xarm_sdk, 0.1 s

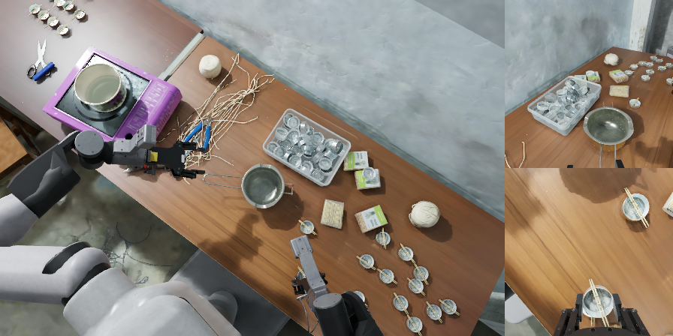R 275 -101 63, 14 20 -97, 86 -51 2, 37. L 298 309 177, 64 -63 -44, -71 -71 -1, 55. Camera 202 28 1034, 20 19 -96, 68 -73 0
right.set_servo_cartesian([274.9, -100.7, 62.7, 179.1, -14.1, 59.8])
right.set_gripper_position(442)
left.set_servo_cartesian([298.2, 309.5, 176.6, -179.2, -63.8, -45.7])
left.set_gripper_position(663)

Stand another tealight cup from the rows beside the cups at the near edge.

right.set_servo_cartesian([262.9, -54.2, 49.3, 179.9, -14.5, 60.4])
right.set_gripper_position(362)
left.set_servo_cartesian([298.1, 309.6, 176.4, -179.1, -63.8, -45.8])
left.set_gripper_position(682)
